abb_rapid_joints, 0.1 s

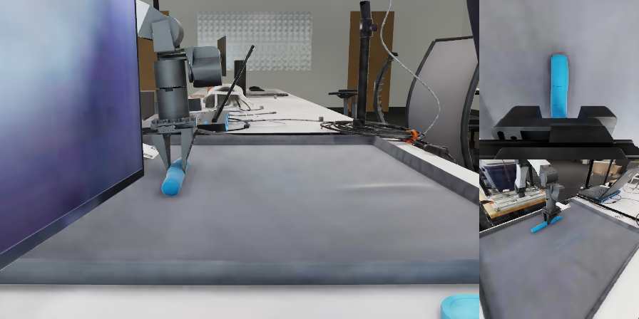R joints 0 131 105 -60 2 -91, 457 -50 21, 7 -4 -100, 100 2 7, 22. Camera 572 -838 193, 0 98 -19, 100 0 0
MoveAbsJ [0.0,130.5,105.2,-60.5,2.1,-90.9], vmax, fine, tool0;
g_MoveTo 22.3;

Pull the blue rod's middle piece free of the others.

MoveAbsJ [-0.8,128.4,102.4,-55.3,4.7,-89.5], vmax, fine, tool0;
g_MoveTo 20.7;
